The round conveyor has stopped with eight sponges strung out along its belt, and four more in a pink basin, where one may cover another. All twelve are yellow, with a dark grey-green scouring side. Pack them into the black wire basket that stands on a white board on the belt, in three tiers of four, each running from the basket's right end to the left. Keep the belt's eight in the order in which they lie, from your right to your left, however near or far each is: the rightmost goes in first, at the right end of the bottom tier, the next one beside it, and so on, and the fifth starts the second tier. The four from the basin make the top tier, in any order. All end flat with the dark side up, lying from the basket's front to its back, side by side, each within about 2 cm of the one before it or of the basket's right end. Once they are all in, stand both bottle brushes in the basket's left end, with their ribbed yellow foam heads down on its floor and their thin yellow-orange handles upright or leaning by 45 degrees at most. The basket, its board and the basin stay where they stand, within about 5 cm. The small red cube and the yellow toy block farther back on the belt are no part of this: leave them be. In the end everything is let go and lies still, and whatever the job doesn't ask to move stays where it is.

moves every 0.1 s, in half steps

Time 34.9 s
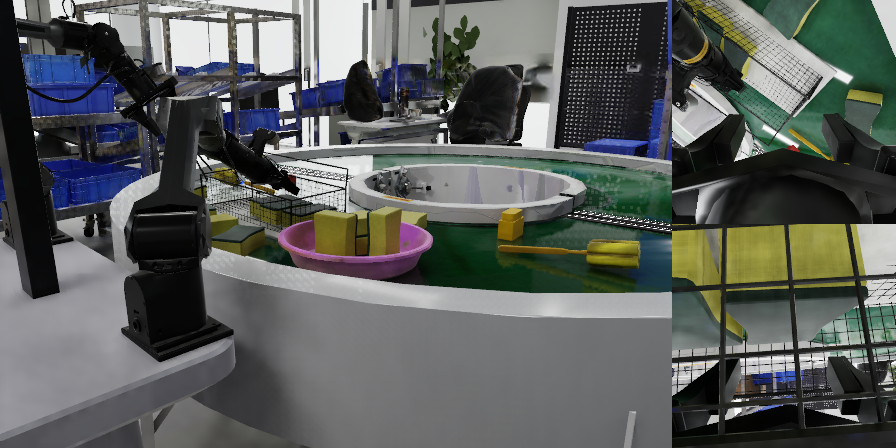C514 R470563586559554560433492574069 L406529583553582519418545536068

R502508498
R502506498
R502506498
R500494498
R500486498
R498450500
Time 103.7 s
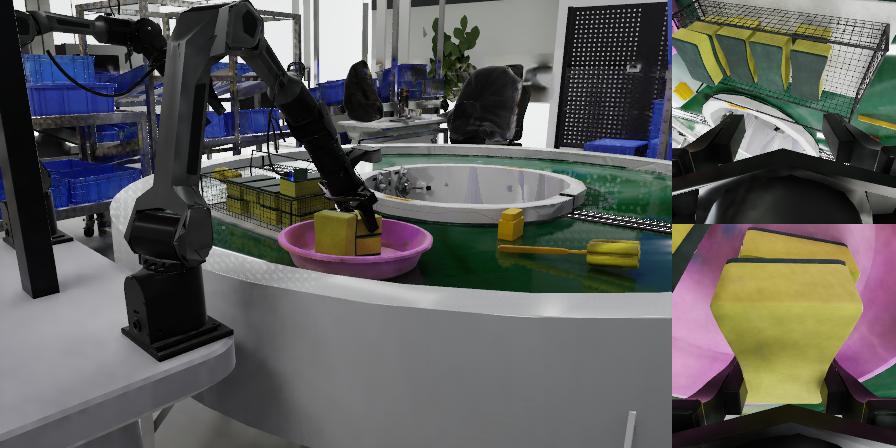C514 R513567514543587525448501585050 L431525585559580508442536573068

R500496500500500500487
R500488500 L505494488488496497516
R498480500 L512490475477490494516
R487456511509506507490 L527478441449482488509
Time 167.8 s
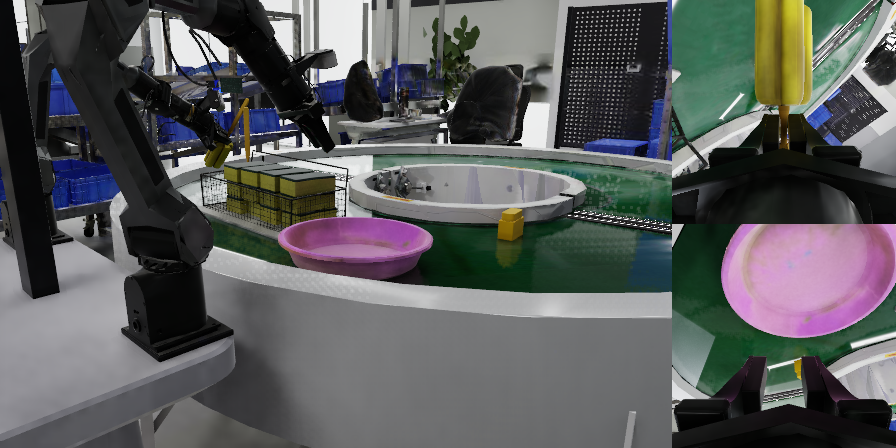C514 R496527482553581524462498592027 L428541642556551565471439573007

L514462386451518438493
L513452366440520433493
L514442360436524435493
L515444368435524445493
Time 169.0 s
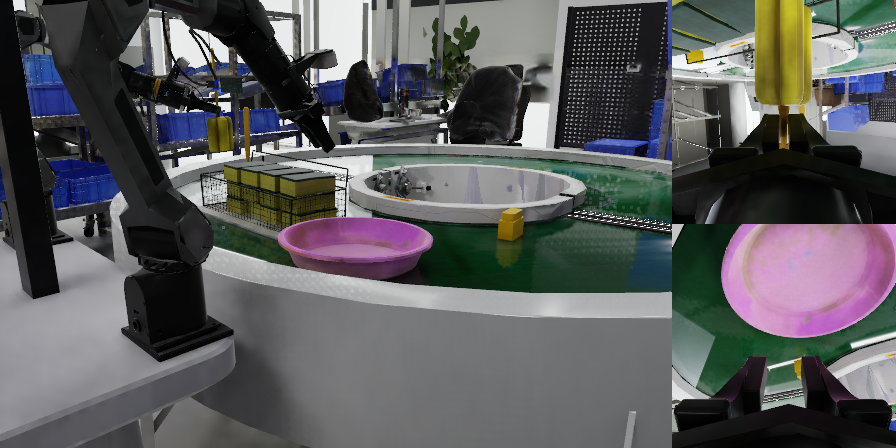C514 R496527482553581524462498592027 L431520602591534523477496597007

L507518513481494494493
L505516514483494493493
L505512512487496493493
L503504508492496495493
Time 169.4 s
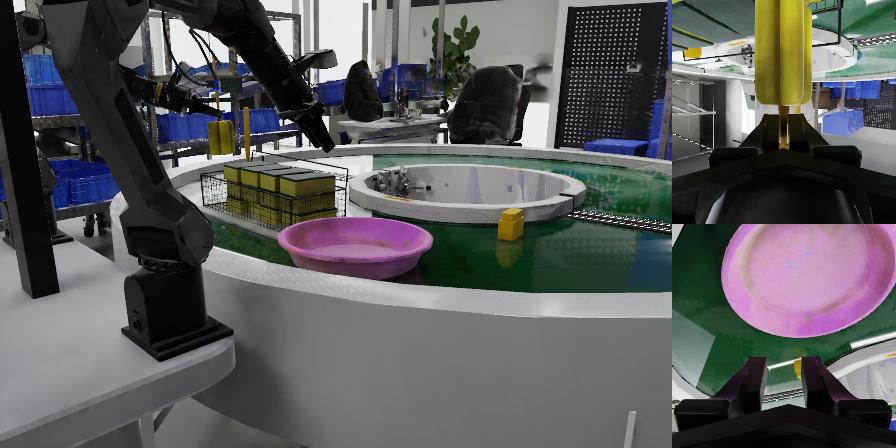C514 R496527482553581524462498592027 L432523603591534522475504597007

L502500504
hold
hold
hold
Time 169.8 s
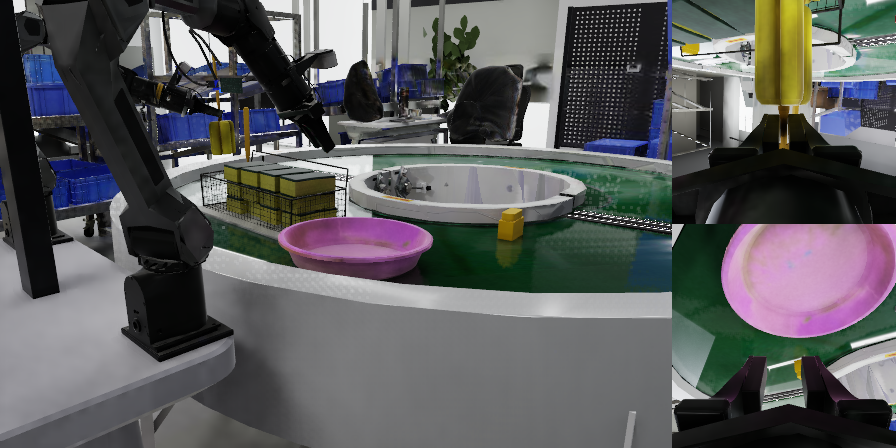C514 R496527482553581524462498592027 L432523603592533523474505596007

hold
L502522496502504502493
L503544494504504504493
L503590492508508505493
L505624488510510505493
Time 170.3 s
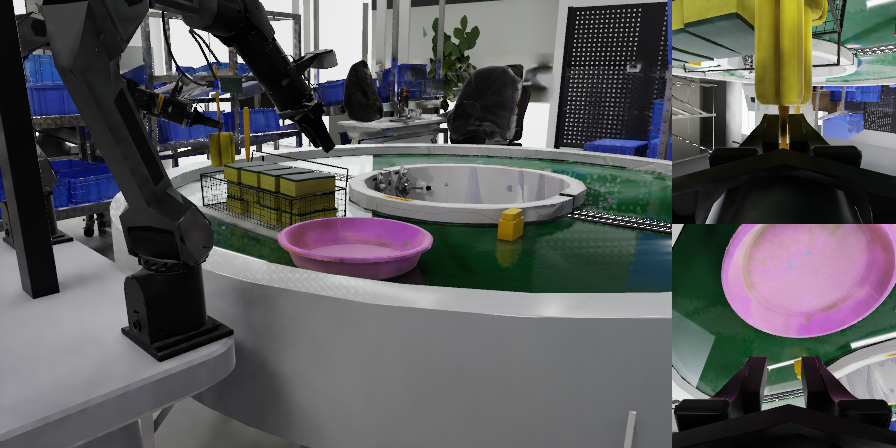C514 R496527482553581524462498592027 L432529603591535522476504597007

L507630485510510503493
L507618485508508499493
L507574485508508495493
L509540485507508493493
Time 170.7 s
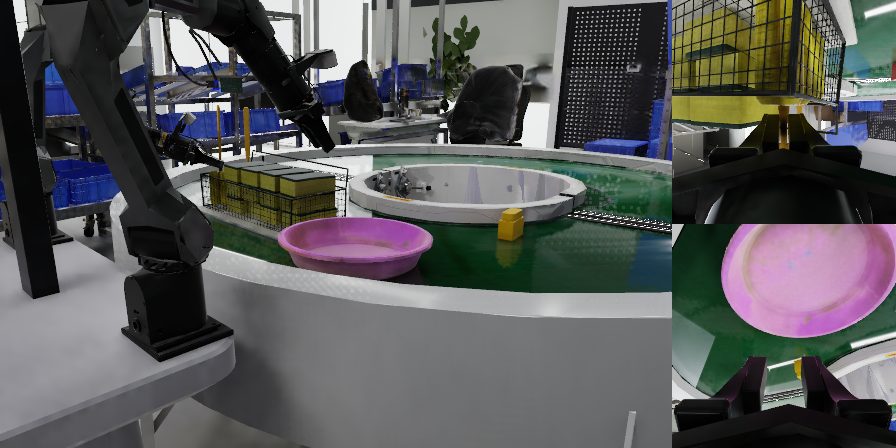C514 R496527482553581524462498592027 L431553602590539521477501597007

L511506485505508492493
L511490483505510492493
L508490481504510496493
L508490479502510496493
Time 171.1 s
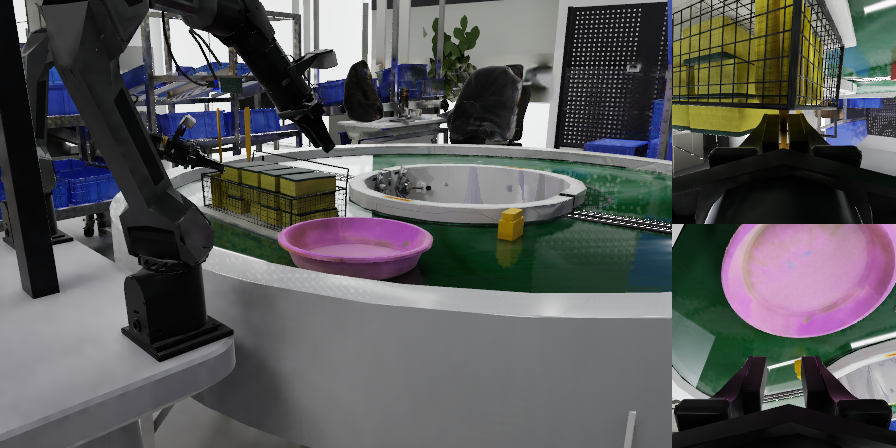C514 R496527482553581524462498592027 L432554603590537522477500597007

L508490479502510496493
L506490479502510496493
L506492481502508496517
L505492486502506496517
L503494492502504498513
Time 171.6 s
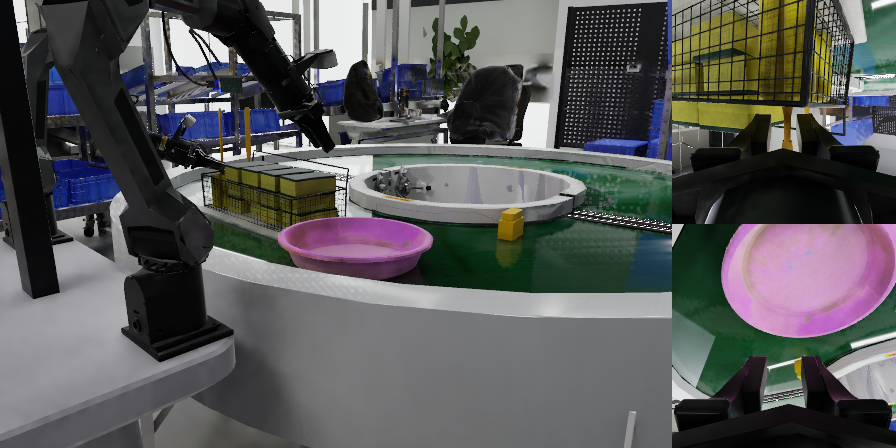C514 R496527482553581524462498592027 L432554601592536519480500598022

L502496498
hold
hold
hold
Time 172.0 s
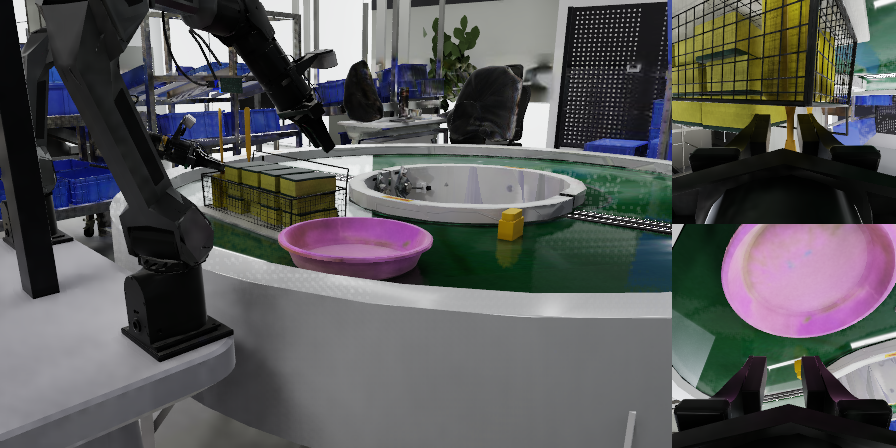C514 R496527482553581524462498592027 L432554600592536518481500598023

R500500500500500500540 L492496501
R500500500500500500540 L484494497
R500500500500500500540 L449482490
R500500500498500500525 L418470483498498500500
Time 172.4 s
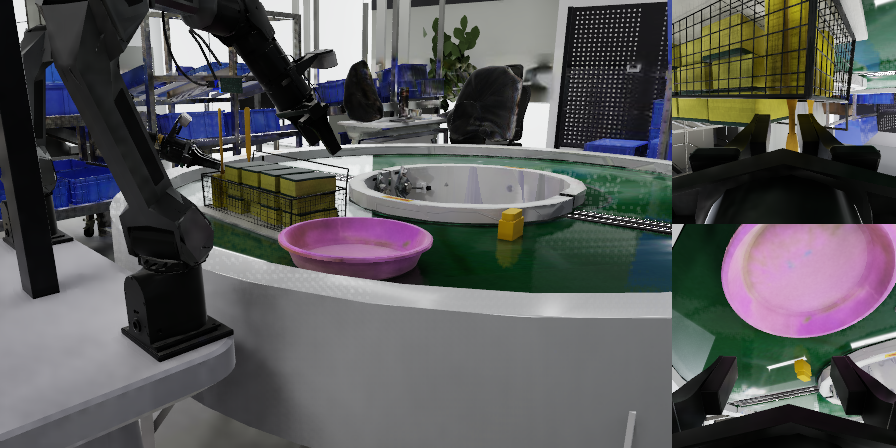C514 R496527482553581524462498592078 L428552599592535518481499598023

R500500500500500500512 L402452478496500500540
L399442472494500502540
L422454477494500502540
L444472483494498504529
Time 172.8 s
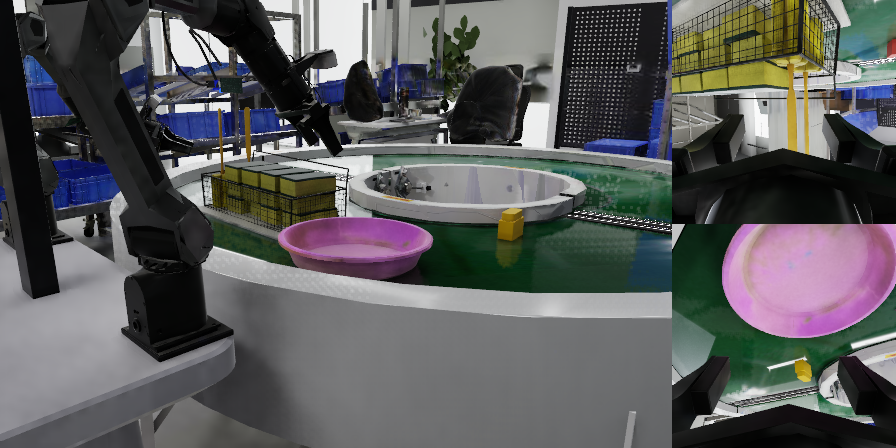C514 R496527482553581524462498592085 L414541595592535517483497598074

L469494495492498503516
L484504503492494503505
L493510509492494501500
L495510512492492501500
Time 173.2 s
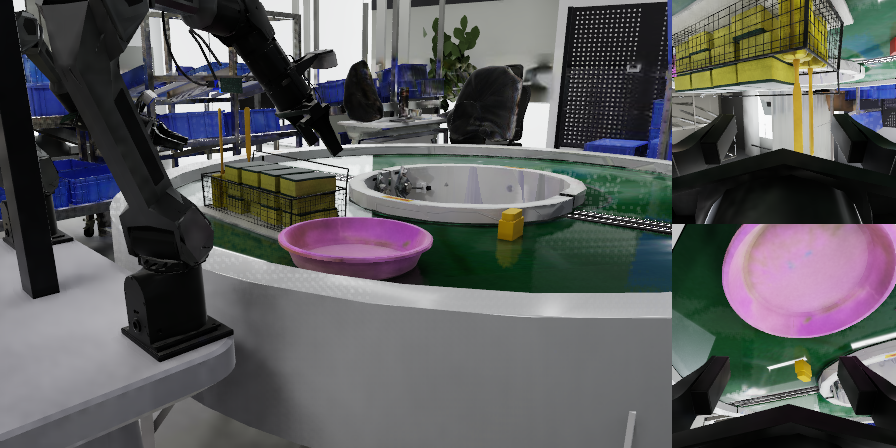C514 R496527482553581524462498592085 L412539593592535516484497599084

L495512512492492501500
L495512514492492501500
L495512512494492501500
L497510510494494501500
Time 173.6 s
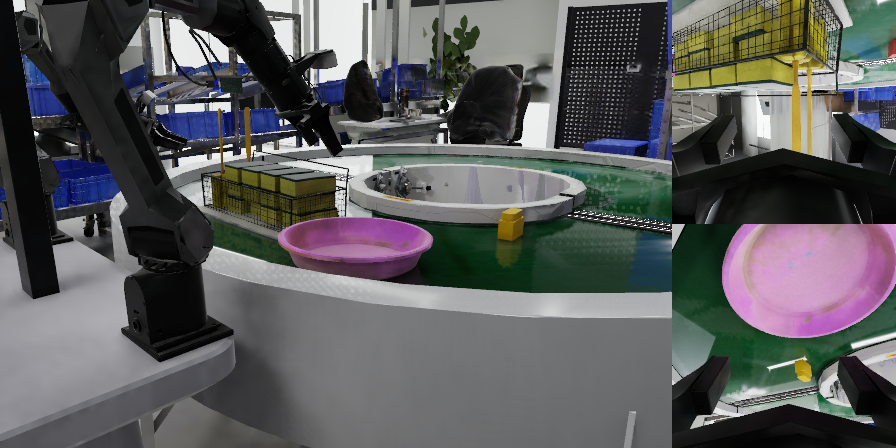C514 R496527482553581524462498592085 L411540594592535516483499599084

L497508510496494500500
L499506508
L498504504
hold
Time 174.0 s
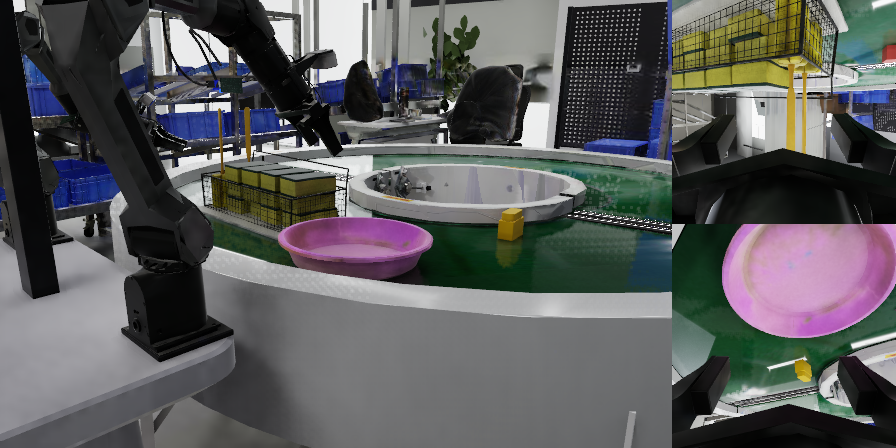C514 R496527482553581524462498592085 L411541595592536518481501598084

hold
hold
hold
hold
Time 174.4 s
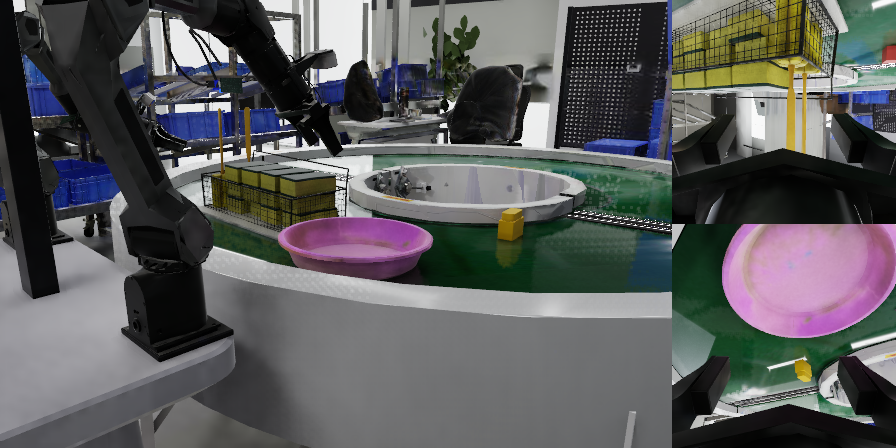C514 R496527482553581524462498592085 L411541595592536518481501598084

hold
hold
hold
hold
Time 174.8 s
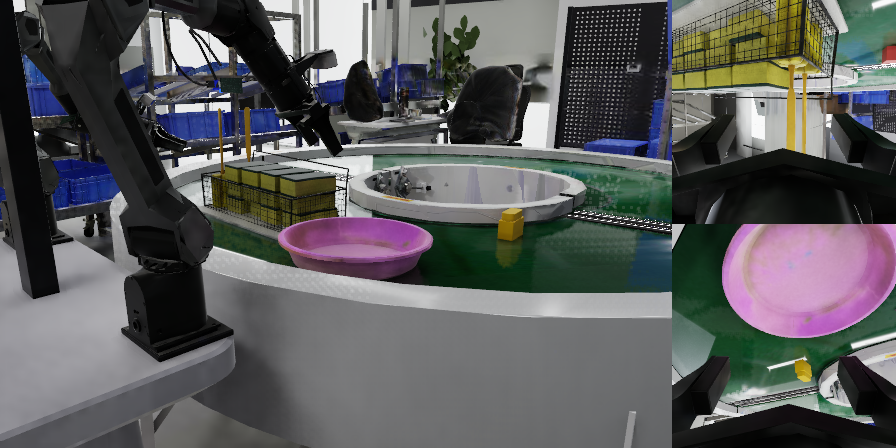C514 R496527482553581524462498592085 L411541595592536518481501598084

hold
hold
hold
hold
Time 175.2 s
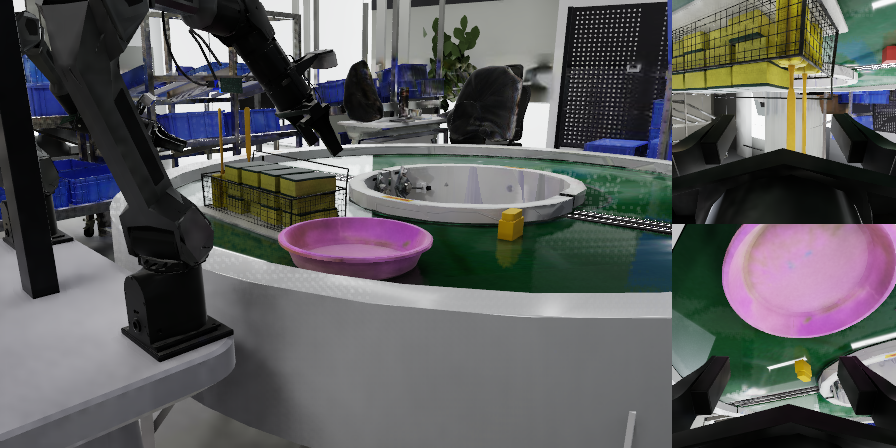C514 R496527482553581524462498592085 L411541595592536518481501598084

done
